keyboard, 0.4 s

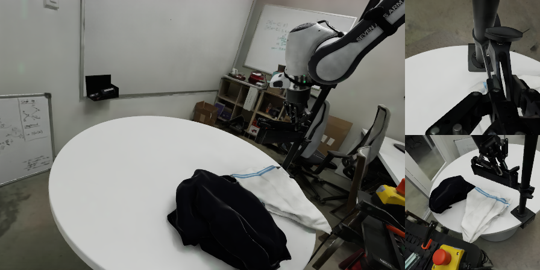R 411 172 689, 45 87 19, 32 4 -95, 18. Camera 408, 11 40 91, 96 -27 0

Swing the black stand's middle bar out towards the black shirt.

> d4 r1 s104 e29 j2 x18
